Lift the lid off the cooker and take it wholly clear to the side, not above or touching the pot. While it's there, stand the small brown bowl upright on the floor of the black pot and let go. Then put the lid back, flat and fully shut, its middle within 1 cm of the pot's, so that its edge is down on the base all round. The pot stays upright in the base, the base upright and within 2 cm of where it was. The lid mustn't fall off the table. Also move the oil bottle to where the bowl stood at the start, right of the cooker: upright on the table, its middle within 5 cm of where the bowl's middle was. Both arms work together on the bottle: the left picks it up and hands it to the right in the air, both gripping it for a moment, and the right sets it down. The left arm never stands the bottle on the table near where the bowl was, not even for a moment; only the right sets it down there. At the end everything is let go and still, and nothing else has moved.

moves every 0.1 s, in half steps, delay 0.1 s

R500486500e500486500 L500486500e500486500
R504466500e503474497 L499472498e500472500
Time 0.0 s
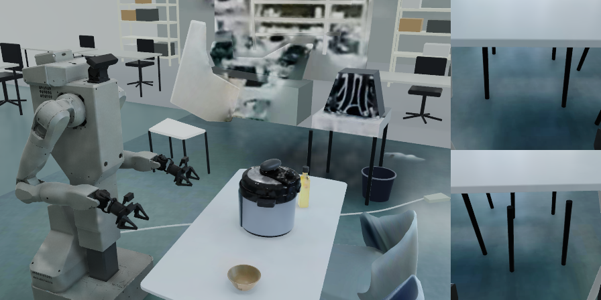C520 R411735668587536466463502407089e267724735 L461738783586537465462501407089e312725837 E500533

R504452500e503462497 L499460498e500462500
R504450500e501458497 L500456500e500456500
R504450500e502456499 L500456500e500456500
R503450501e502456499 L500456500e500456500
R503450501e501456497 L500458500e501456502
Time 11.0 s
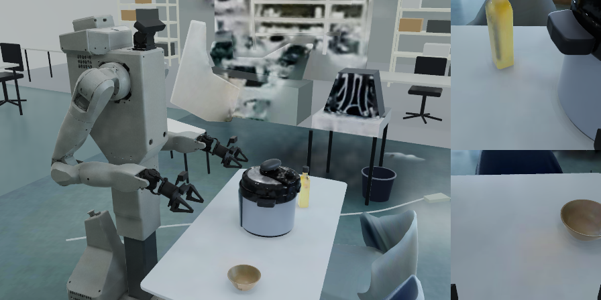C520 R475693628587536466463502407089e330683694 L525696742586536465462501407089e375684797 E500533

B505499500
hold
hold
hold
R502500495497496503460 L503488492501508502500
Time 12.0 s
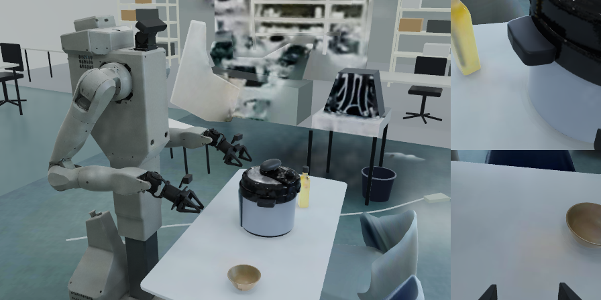C520 R478696623588541475475494403039e331684680 L527690735573542446441498419089e388685806 E500533

R512508467488482512500 L522450475507534501500e601492566
R509508479491486510500 L511470480504524505500
R512518467487480516500 L519456473508534503500e606482562
R518518455482472519500 L527438467509544501500
R522520445477466523500 L532428456510556502500e681452584
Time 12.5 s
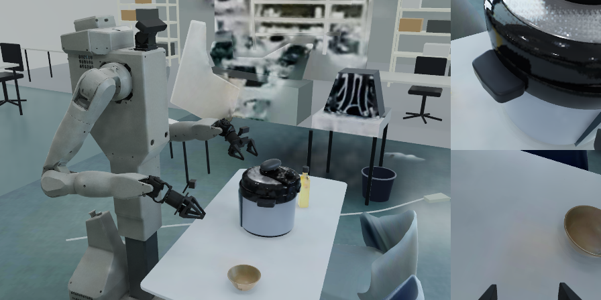C520 R481699617586548485492483402039e331683660 L530681728555546431422498437089e409684819 E500533

R521520437473466524500e521458348 L540418455511562500500e703436580
R524522438474464526500e527452352 L539414449512568502500e719418571
R523524441477462527500e534446353 L543410447513572501500e730400557
R517514447480474519500e527456393 L539426464511554500500e681414543
R517510443480474519500e533450393 L543422458513560499500e694400529
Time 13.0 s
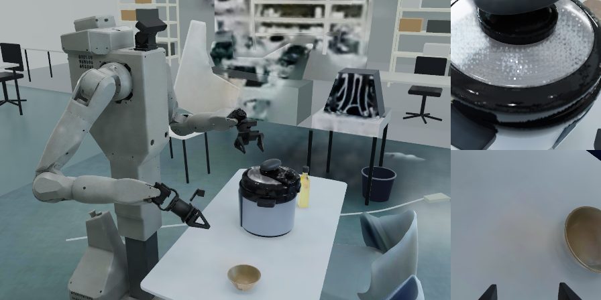C520 R485705607579561498521470407039e336675632 L534671718526550418405498469089e440676829 E500533

R521514446480470519500 L549418451514568498500e705390507
R523514442478468520500 L553418441523574497491e721378483
R522512434476468521500 L556416433532580498491e736364457
R523508436476470521500 L564418425541586494500e750350429
R524506438477472518500 L574418419548594491500e762336401
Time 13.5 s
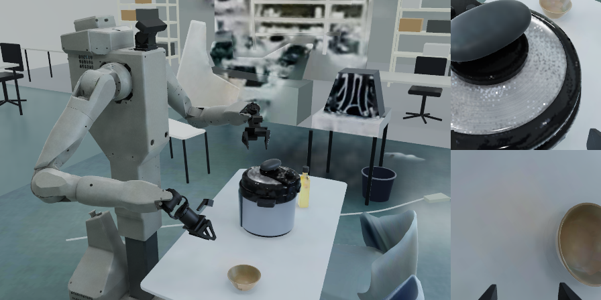C520 R488712596565576508553463423039e346664609 L536664710503555416400498496080e463666830 E500533

R520496455487482510500 L570424434545584490500e733348409
R519498457488482512500 L577430426555590486500e741334381
R517510458485476515500 L586436420563598480500e748318357
R512510467488482512500 L581440434559588481500e724324371
R519494457486486508500 L587444429568594476500e724312351
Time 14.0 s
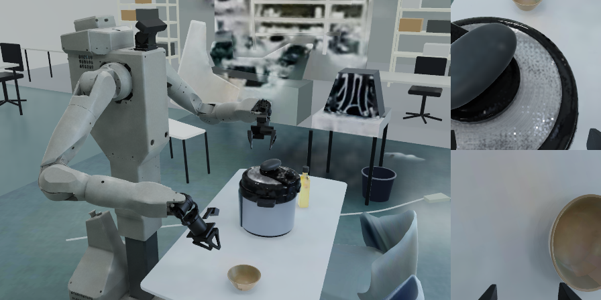C520 R492716587551585510573463442039e358657598 L539661701484562423402500520080e481658822 E500533

R518502460486480513500 L593446422574598469500e723298333
R518506464488482514500 L596448423576598464500e713292326
R518498466490486508500 L596450423577596461500e702288324
R514496477493490505500 L594452434574590460500e685288336
R511498485495492504500 L591452444571582462500e669292349
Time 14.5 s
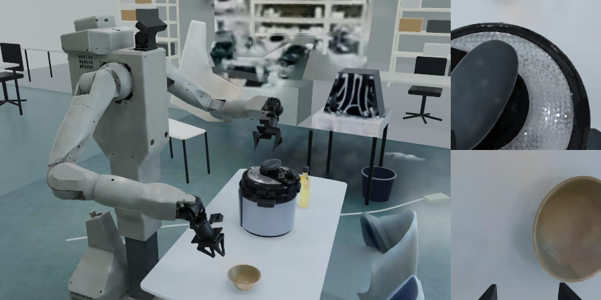C520 R495717580542590509583465456039e366654594 L542661693473570434408502540080e494650813 E500533

R505500491497496503500 L587452459565572464500e648308366
R501502497 L583452470558562467500e628324386
L577454481552552469500e607344403
L570456490543542473500e588364420
L561458496536532478500e568388435
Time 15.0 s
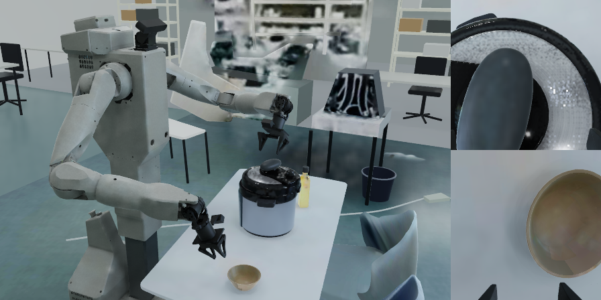C520 R495717578540591508585466459039e368653594 L547660687467581452419502559080e506638802 E500533

L551460498527524482500e551410450
L539464499518516486500e534436466
L524470496508508492500e518462481
L509480496
L502496499
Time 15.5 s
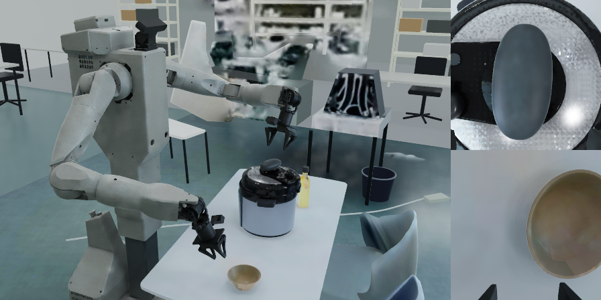C520 R495717578540591508585466459039e368654594 L554654687470590468427500568080e514625795 E500533

L498504501
hold
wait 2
R509510505 L493514494500502500500
R519524509 L488528488500506500500
R533548516 L477556477500508500500
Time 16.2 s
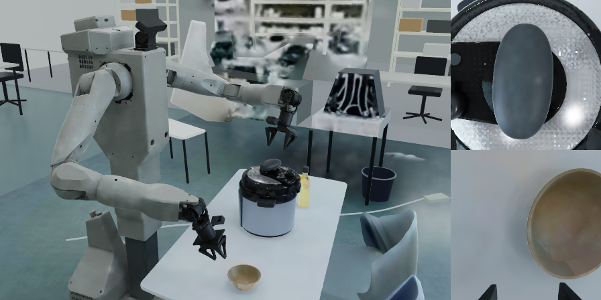C520 R496719578540591508585467459039e369655595 L554656687470590468428500569080e514625795 E500533

R545564520 L471574467500508500500e498508486
R542562517 L472572470500506500500e500502489
R534552514 L480552478
R524534505 L497520482
R517522499 L497516488
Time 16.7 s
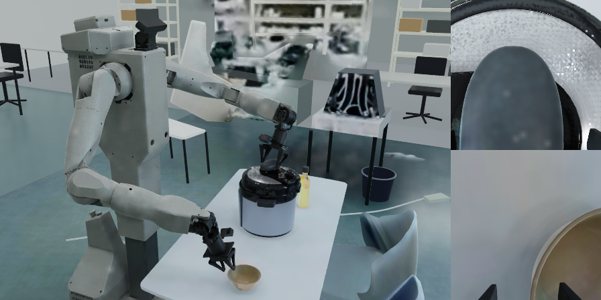C520 R504735583539591509585467459039e379662601 L547673681468590470431499573080e513629792 E500533

R509506496499502498461 L497510493500500500464
R505498496499500498461 L498504496500500500464e502492499
R503496497499500498476 L501498497499500498479e503488501
R501496497500500500494 L501498502502500499488
R499496498500500500494 L503496501502500499488
